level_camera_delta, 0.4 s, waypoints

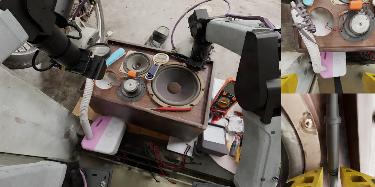R 202 550 415, 14 97 22, 48 -26 84, 20. L -181 368 271, 7 97 23, 95 1 -32, 79. Camera 565, -5 89 46, 100 6 0

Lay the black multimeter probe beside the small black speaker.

R501503499499501499499 L491482493506501496501
